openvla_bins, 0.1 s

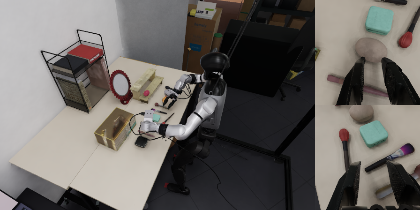R 59 9 1269, -54 83 12, -67 -52 53, 36. L -43 123 1170, 12 3 99, 99 7 -12, 23. Camera 974, 0 -70 -71

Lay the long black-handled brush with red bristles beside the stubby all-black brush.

127 134 123 129 124 124 114 128 128 128 128 128 128 73
